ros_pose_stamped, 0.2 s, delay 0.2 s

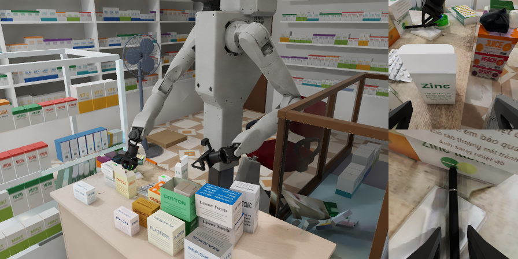R 579 -96 27, 47 36 -80, 60 -80 -1, 28. L 293 176 131, 43 -80 -42, -88 -48 0, 85. Base. Head 0 66. Camera 1056 1335 813, -51 -79 -34, -84 54 0
right_pose: {position: {x: 0.5789, y: -0.0964, z: 0.0268}, orientation: {x: -0.902, y: -0.298, z: -0.296, w: 0.101}}
right_gripper: {position: 0.0280}
left_pose: {position: {x: 0.2935, y: 0.1757, z: 0.1306}, orientation: {x: 0.725, y: -0.432, z: 0.461, w: 0.274}}
left_gripper: {position: 0.0847}
base: {forward: 0.0000, left: 0.0000, turn_left: 0.000}
head: {pan: 0.001, tilt: 1.155}

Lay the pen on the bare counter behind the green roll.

right_pose: {position: {x: 0.5813, y: -0.0950, z: 0.0234}, orientation: {x: -0.900, y: -0.299, z: -0.300, w: 0.101}}
left_pose: {position: {x: 0.2871, y: 0.1778, z: 0.1352}, orientation: {x: 0.726, y: -0.428, z: 0.463, w: 0.274}}
left_gripper: {position: 0.0864}
head: {pan: 0.000, tilt: 1.156}
